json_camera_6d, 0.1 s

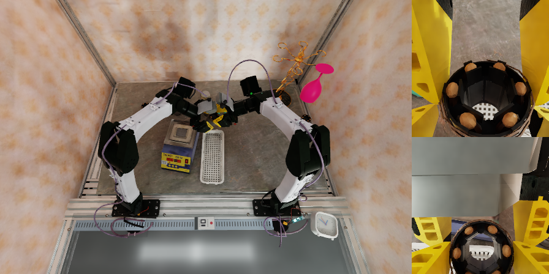R 42 -89 782, -88 24 41, -1 -86 50, 50. L 19 -76 808, 76 31 57, 1 87 -49, 77. Camera 852, 0 -49 -87
{"right": {"position": [0.042, -0.089, 0.782], "rotation": [-0.474, -0.440, -0.763, -0.007, -0.864, 0.503], "gripper": 0.050}, "left": {"position": [0.019, -0.076, 0.808], "rotation": [0.645, -0.379, -0.663, 0.011, 0.873, -0.488], "gripper": 0.077}}

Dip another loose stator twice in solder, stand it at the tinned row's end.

{"right": {"position": [0.042, -0.090, 0.782], "rotation": [-0.473, -0.439, -0.764, -0.007, -0.865, 0.502], "gripper": 0.007}, "left": {"position": [0.019, -0.075, 0.804], "rotation": [0.654, -0.382, -0.653, 0.019, 0.871, -0.490], "gripper": 0.035}}
